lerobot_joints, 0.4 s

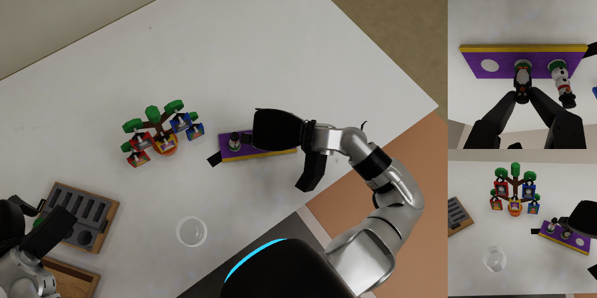R joints -10 -62 -5 -11 -52 -41 9, 301 -199 71, 45 -21 -87, 42 91 0, 17, tips -4 85 144, 2 121 142, -47 55 75. L joints -54 71 -36 29 11 9 -19, 389 333 96, 0 0 -100, 100 -3 0, 39, tips 12 77 135, 14 134 133, 55 59 66. Camera 116 21 765, 28 -17 -95, -54 -84 -1
{"right_j1.pos": -10.1, "right_j2.pos": -62.0, "right_j3.pos": -5.2, "right_j4.pos": -10.5, "right_j5.pos": -51.8, "right_j6.pos": -40.5, "right_j7.pos": 8.9, "right_grip.pos": 17, "right_thumb_x.pos": -4.4, "right_thumb_y.pos": 85.5, "right_thumb_z.pos": 144.4, "right_index_x.pos": 2.1, "right_index_y.pos": 120.9, "right_index_z.pos": 142.2, "right_middle_x.pos": -47.1, "right_middle_y.pos": 55.2, "right_middle_z.pos": 74.7, "left_j1.pos": -53.7, "left_j2.pos": 70.8, "left_j3.pos": -36.1, "left_j4.pos": 29.3, "left_j5.pos": 10.9, "left_j6.pos": 9.1, "left_j7.pos": -18.9, "left_grip.pos": 41, "left_thumb_x.pos": 12.5, "left_thumb_y.pos": 77.2, "left_thumb_z.pos": 135.2, "left_index_x.pos": 13.9, "left_index_y.pos": 133.5, "left_index_z.pos": 132.9, "left_middle_x.pos": 55.0, "left_middle_y.pos": 59.5, "left_middle_z.pos": 66.5}

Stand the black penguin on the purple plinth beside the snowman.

{"right_j1.pos": -10.6, "right_j2.pos": -60.8, "right_j3.pos": -3.4, "right_j4.pos": -9.3, "right_j5.pos": -54.9, "right_j6.pos": -40.4, "right_j7.pos": 7.1, "right_grip.pos": 10, "right_thumb_x.pos": -4.4, "right_thumb_y.pos": 85.5, "right_thumb_z.pos": 144.4, "right_index_x.pos": 2.1, "right_index_y.pos": 121.1, "right_index_z.pos": 142.3, "right_middle_x.pos": -47.1, "right_middle_y.pos": 55.2, "right_middle_z.pos": 74.7, "left_j1.pos": -53.7, "left_j2.pos": 70.7, "left_j3.pos": -36.2, "left_j4.pos": 29.0, "left_j5.pos": 10.9, "left_j6.pos": 9.2, "left_j7.pos": -18.6, "left_grip.pos": 48, "left_thumb_x.pos": 12.3, "left_thumb_y.pos": 78.0, "left_thumb_z.pos": 135.1, "left_index_x.pos": 13.7, "left_index_y.pos": 133.0, "left_index_z.pos": 132.8, "left_middle_x.pos": 55.0, "left_middle_y.pos": 59.5, "left_middle_z.pos": 66.4}
